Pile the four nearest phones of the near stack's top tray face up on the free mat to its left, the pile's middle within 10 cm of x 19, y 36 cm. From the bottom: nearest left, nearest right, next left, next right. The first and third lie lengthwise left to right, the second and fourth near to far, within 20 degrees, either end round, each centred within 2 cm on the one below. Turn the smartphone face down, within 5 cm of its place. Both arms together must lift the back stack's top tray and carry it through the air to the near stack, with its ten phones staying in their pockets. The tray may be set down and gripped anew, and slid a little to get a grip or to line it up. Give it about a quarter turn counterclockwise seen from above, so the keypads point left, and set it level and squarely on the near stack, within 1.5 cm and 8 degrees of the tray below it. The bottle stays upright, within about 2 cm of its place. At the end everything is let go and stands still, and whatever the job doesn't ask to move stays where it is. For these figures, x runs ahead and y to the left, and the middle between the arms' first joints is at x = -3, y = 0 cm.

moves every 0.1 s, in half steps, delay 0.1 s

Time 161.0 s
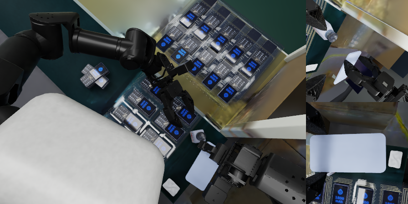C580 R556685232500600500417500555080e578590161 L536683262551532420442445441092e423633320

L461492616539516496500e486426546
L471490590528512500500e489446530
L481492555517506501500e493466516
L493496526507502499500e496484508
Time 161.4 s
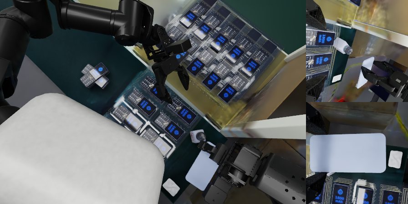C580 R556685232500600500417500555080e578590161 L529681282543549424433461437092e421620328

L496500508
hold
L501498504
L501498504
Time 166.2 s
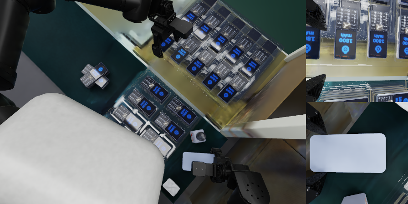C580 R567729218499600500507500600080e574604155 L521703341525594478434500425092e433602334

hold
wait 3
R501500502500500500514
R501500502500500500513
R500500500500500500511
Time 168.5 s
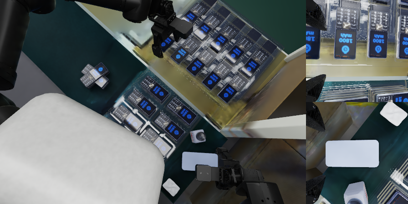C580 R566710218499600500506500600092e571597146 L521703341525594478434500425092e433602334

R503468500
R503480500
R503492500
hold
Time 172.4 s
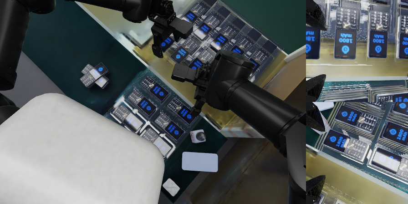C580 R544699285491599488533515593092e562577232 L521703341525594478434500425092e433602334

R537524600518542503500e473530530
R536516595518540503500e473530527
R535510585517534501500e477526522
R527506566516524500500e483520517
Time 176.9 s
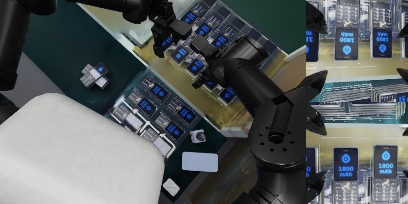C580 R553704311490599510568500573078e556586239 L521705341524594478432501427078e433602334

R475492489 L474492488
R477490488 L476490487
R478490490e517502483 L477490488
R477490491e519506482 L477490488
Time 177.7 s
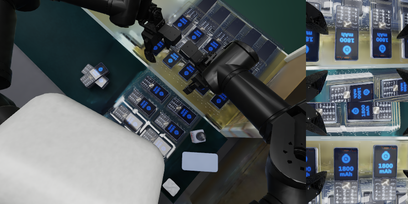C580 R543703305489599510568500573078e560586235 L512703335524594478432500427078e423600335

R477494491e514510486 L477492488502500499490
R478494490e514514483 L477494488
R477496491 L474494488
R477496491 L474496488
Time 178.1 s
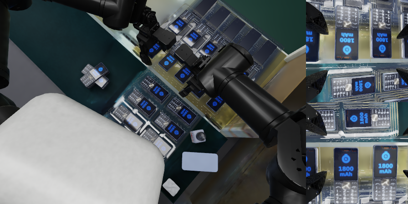C580 R538703301489599510568500573078e562587233 L507703332524594478431501427078e418600335

R477496491504500499490 L477496488
R482496494 L482496491
R481494493 L479494491
R478496490 L477494488
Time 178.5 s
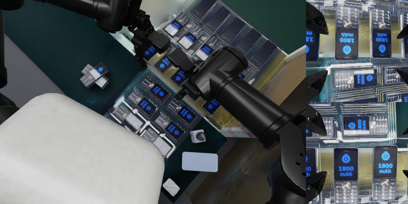C580 R534703299490599511568499573077e563588232 L502703329524594478431501427078e414599335

R475496489e507516489 L476496487
R477496491e507520489 L477496488503500497490
R477496491 L475496489
R475496489 L474496488
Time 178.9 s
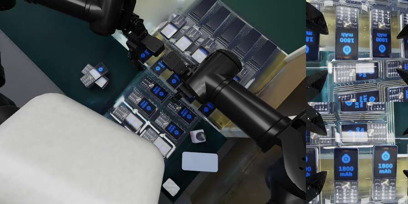C580 R529703295490599511568499573077e564590230 L498703326525594479431502427078e409598334

R475496489 L474496485
R481496493 L480498488
R481496493 L480498488
R478496490 L477498488
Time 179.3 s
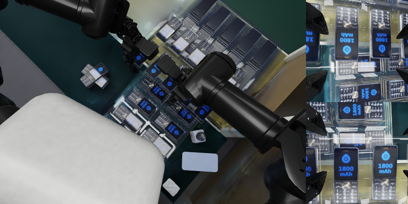C580 R525703293490599511568499573077e564592230 L493703323525594479431502427077e405598333

R474496488e504520492 L474498485
R475496489e504522492 L474498485
R474498491 L474498488
R475498489 L474498488
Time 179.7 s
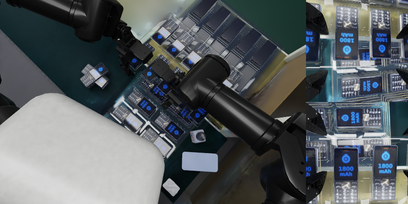C580 R520703289490599511568498573077e564595229 L488703320525594479431502427077e400597332

R474496488 L474498485
R479496491 L478498487
R479498491 L478498487
R477498488503500500490 L476498487
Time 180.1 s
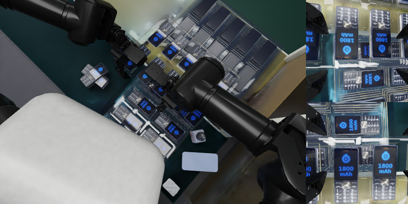C580 R515702287490599512568498573077e564596229 L484703317525594479431503427077e396597331

R474498488 L473498483
R474498488 L473498483
R474498488 L473498483
R473498486 L473498483
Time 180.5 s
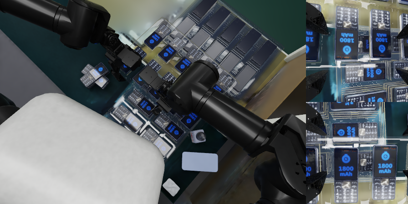C580 R511702284490599512568498573077e564598229 L479702314526594479431503427077e392596329

R473498486 L473500483
R478498490 L478500487
R478498490502500499490 L477498485
R477498488 L474498485
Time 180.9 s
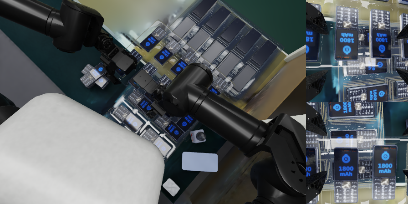C580 R506702280490599512569498573077e563600229 L475702311526594479431503427077e388596327

R474498488 L473498483502500499490
R473498486 L473500483
R473498486 L472500482
R474498488 L473498483
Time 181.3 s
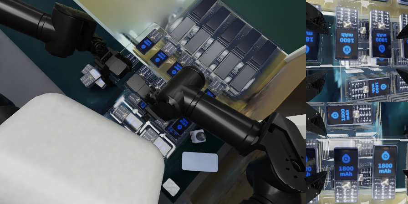C580 R501702277491599512569497572077e562602230 L470702308526594480431504428077e383595325

R474498488 L473498483
R479498491 L478498487
R481502490 L480502485
R478504490 L478504487
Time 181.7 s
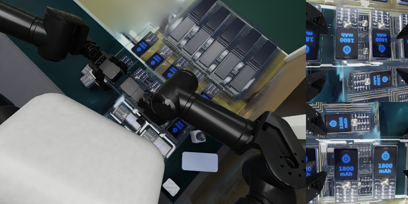C580 R497702274491599512569497573077e560604231 L465703305526594480431504427077e378594322

R476506487 L475506482
R476506487 L475506482
R477506488 L476506484
R478506490502500499490 L477506485
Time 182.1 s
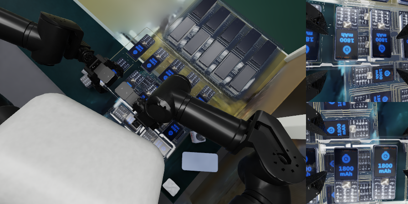C580 R492704271491599512569497573077e559607232 L461704302526594480431504428077e375594319

R481504490e490524498 L481506487
R482504491e492526496 L481504487
R484504493 L483502489
R489502496 L488502492
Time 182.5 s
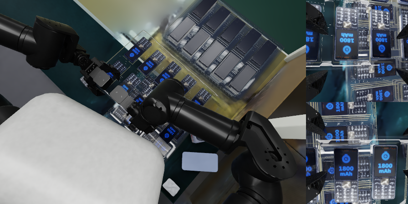C580 R488705269491599513569497573077e557610232 L457705299526594480431504428077e373593317

R496506501 L495506497
R500510503 L499510498
R501512504 L500512500
R501510504 L500512500
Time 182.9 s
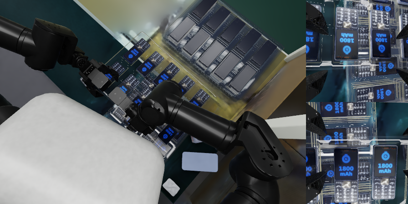C580 R487707268491599513569497573077e557612232 L456707299526594480431504427077e372593317

R501510504e496518493 L500510500
R501508504e496518493 L500510500
R500508503 L500508500
R501510502 L500508497
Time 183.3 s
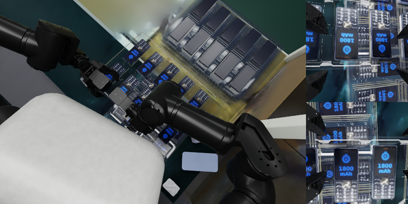C580 R487708269491599513569497573077e556614231 L456709299526595480431504427077e373594318

R500510500 L500508497
R499512498 L499510496
R499512498 L499510496
R499512498 L498510494
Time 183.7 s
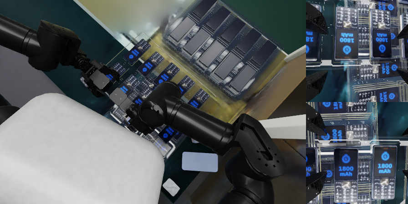C580 R488710269492599514568496573077e556615231 L456710299526595481431505427077e374595318

R499512498 L498510494
R499512498 L498510494
R499512498 L498508494
R499508498 L498506494
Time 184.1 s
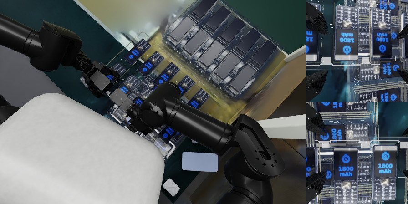C580 R488712269491599514568496573078e555616230 L456712299527595481431505427078e375595319

R499506498 L498502494
R499504498 L498502494
R499504498 L498500494
L498500494
L499500496
L499500496
L499500496
L499500496
L499500496
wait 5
R499502498500500500515 L499500498500500500515
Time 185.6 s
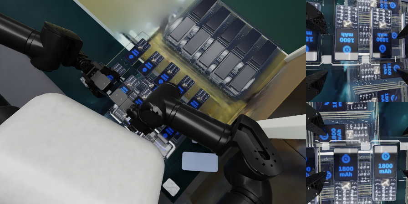C580 R488712269491599513569496573078e555616230 L456713299526595481431504427078e375595319

R499502498500500500515 L499500498500500500515
R499500498500500500513 L499500498500500500513
R501498502500500500507 L502500509503500497507
R501498502501500502500 L503490510
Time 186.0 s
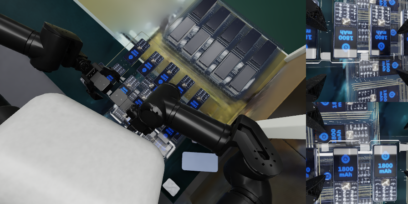C580 R487713269491599513569497572091e555617230 L456713297526594479431503428091e375595319

R501500502 L502482512
R503500500501500504500 L503478510
R500502500 L505480512
R501502502503500503500 L503482510
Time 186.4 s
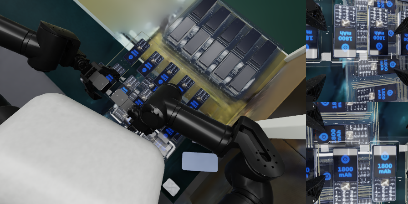C580 R487713269489599514569497573092e556617229 L455710297526594479431503428092e374594318

Re506512485 L503484510
R500500497501500504500e506512485 L505484512
L505486512
R500502500 L505488512
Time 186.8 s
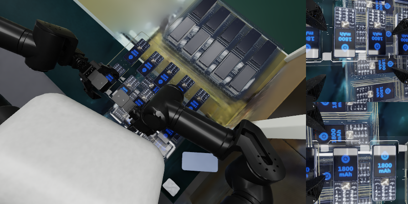C580 R487713269488598515569498573092e557618227 L455707297526594479431503428092e372594317

R501502502500500503500 L502488512
L502488512
R503500500503500503500 L503488510
L503488510
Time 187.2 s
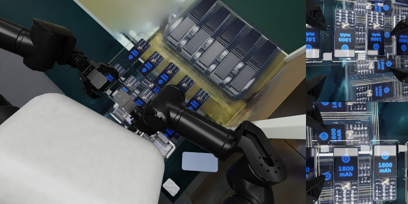C580 R487713269487598515569498573092e557618227 L455705297526594479431503428092e371593316

L503488510
R497502500500500503500 L503488510
L503488510
R501502502500500503500 L503490510
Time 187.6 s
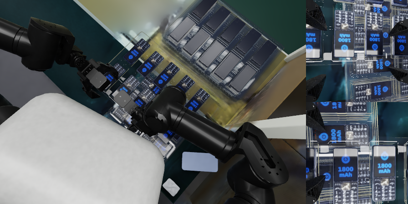C580 R487713269485598515569499573092e558618226 L455703297526594479431503428092e370592315

L505490512
L503490510
Re502508490 L503492510
Re502508490 L502496512
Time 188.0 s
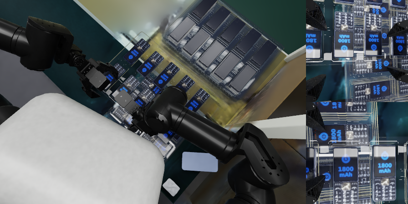C580 R487713269485598515568500573092e558618225 L456702297526594479431503428092e370592315

L502498512
L503498510
L503498510
L503498510
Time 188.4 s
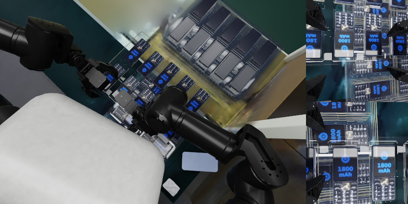C580 R487713269484598515569500573092e558619225 L456702297526594479431503428092e369592314

L502500509
L500500506
L501500504
hold
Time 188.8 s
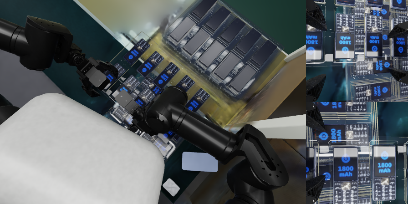C580 R487713269484598515568500573092e558619225 L456701299527594480431504427092e369592314

hold
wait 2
L503504500500500503500e509504508
L515510506498504504500e528510524
L532520513497508505500e552516543
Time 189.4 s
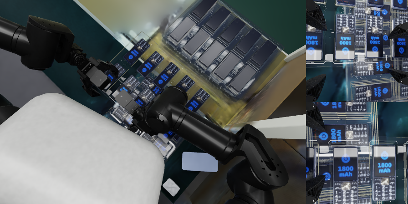C580 R487713269484598515568500573092e558619225 L457702299526595480431503428092e372593316

L546526521496510508500e577520558
L560528531500514513500e605514569
L570524546504516515500e629504569
L579514554509516516500e641490562
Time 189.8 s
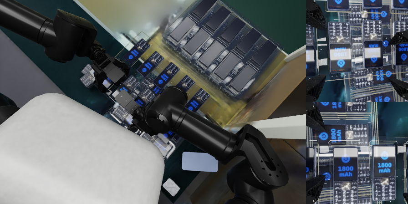C580 R487713269484598515568500573092e558619225 L466707304517596477426497433092e388595327

L581504562514514517500e648476548
L584492566517514517500e645466533
L578484565518510516500e632458517
L571478560517508511500e612456506
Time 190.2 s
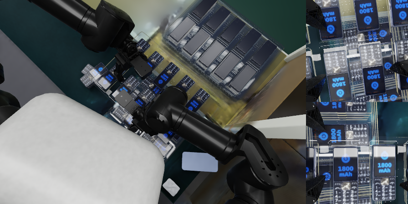C580 R487713269484598515568500573092e558619225 L482707315504599484421493439092e415591336

L555478547515506508500e582462499
L533484530509504505500e550476497
L510494512e519490497
L497500503
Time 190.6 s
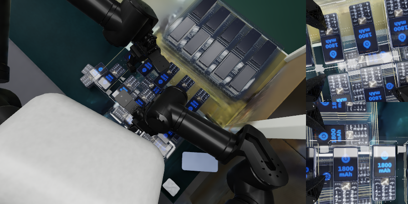C580 R487713269484598515568500573092e558619225 L492703324499600493419495441092e431584336

L495502497
L496502498
L496502498
hold
hold
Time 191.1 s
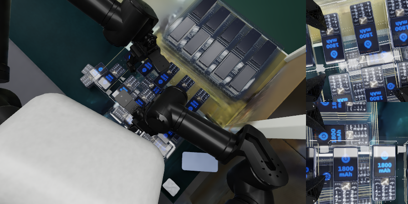C580 R487713269484598515568500573092e558619225 L492703324498600493419495442092e432584336

hold
L501504502501498502500e512500498
L509512508504496507500e540498495
L524520522509492514500e579494486
L540524532513488515500e607492472
L555522537520488515500e624492458
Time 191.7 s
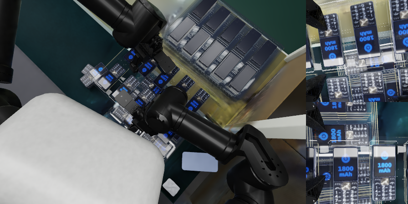C580 R487713269484598515568500573092e558619225 L494706325492600495423491437092e442584334

L570514540523488512500e630492443
L581502531524488506500e622492434
L586494527524490504500e604494431
L574490516521494500500e579498439
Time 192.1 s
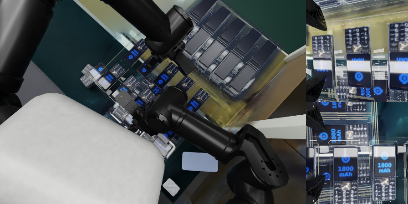C580 R487713269484598515568500573092e558619225 L508709331485599507430494429092e465582324

L550492507513496497500e547500460
L519496505e518500485
L505498509
L501500504
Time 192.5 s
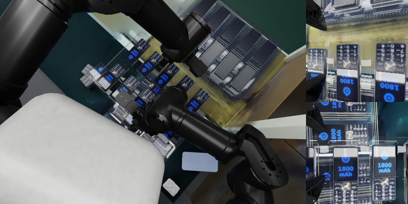C580 R487713269484598515568500573092e558619225 L516707332485598514431500427092e474582316

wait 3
L503512503e505512496
L501536504e508530494
L498546501e509538492
L496530498e506524495
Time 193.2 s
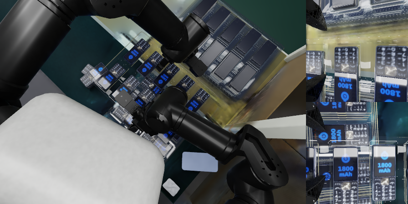C580 R487713269484598515568500573092e558619225 L517711333486598515432501427092e475584316

L499508498
hold
hold
hold
R500500500501500502460 L500500497498500501460
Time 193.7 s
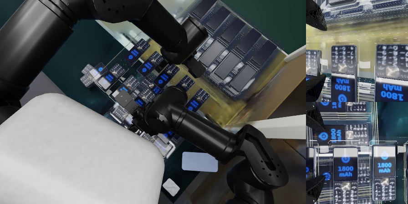C580 R487713269484598515568500573092e558619225 L516713333485598515432501427092e475586315

R500500500501500502460 L500500497498500501460
R499500498500500500460 L500500500500500500460
R497500500500500500460 L500502500500500500460
R498500501500500500460 L500502500500500500460
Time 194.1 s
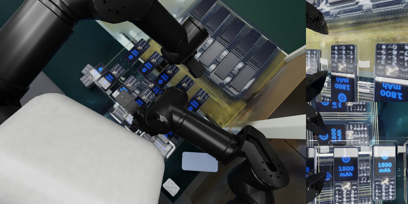C580 R487713269484597515569500573079e559619224 L516713333485598514432500427079e475586315

R500500500500500500460 L500500500500500500460
R500488500 L500488500
R500476500 L500478500
R498468501 L500468503
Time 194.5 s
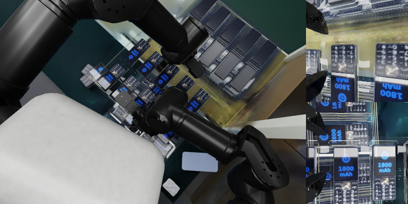C580 R487712268484598515569500573079e559619224 L516713332485598514431500427079e475586316

R501466504 L502464506e480490517
R501466504 L501464504e477494519
R503466500 L501468502
R500472500 L501472502
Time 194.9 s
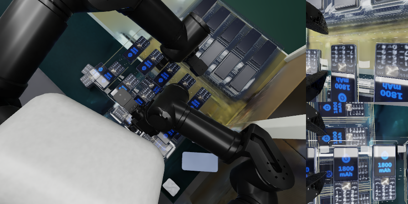C580 R487706268484598515569500573079e560617225 L516707332485598514431499427079e472583318

R509480495503494500490 L494476502503494500490
R511484483501486502490e520468493 L481484495503486500490
R515486477500482500490e523462494 L478486492500484500490e474512522
R519486479502484499490 L481486493499484498490e471516524
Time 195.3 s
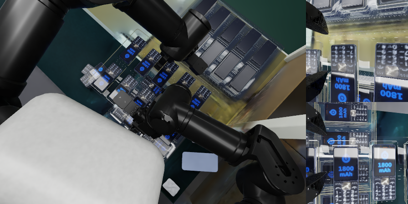C580 R488703266482597514564501577079e562613224 L513703332483598514436500423079e470582319

R519488476500484500490 L483488489499484498490
R515492474500484500490 L478492487499482498490
R518496477500482500490 L478494487499482498490
R516496476500482500490e519464492 L476498487500482500490
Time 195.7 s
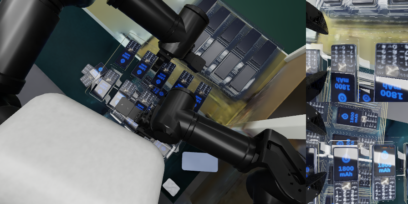C580 R491702262481597512554500584079e566608222 L508702330482598512446500416079e466584323

R518496475500484500490e518460493 L479496484500482500490
R516496479500486500490 L483496486499486498490
R517496483500486500490 L483496489499486498490
R516498482500484500490 L478498487499484498490
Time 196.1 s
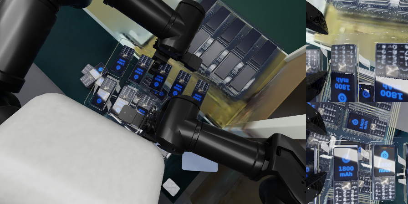C580 R494701258479597510544500590079e569603220 L503702327481598510456500410079e463587325

R517498480500484500490 L477498482499484498490
R517496480500484500490 L479496484500484500490e491488505
R517496480500484500490 L479496484500484500490e495480504
R518498487502484499490 L481494490500484500490
